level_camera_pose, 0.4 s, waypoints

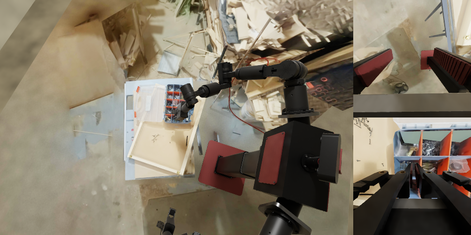R -7 1187 345, -25 97 7, 6 -5 100, 6. L -42 1106 -265, -1 100 5, 33 -5 94, 86. Camera 1273, 0 96 28, 100 0 0
R498797336475597507506495600006 L489777184499600505533495594086

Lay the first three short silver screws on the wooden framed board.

R497789335474596507505494600005
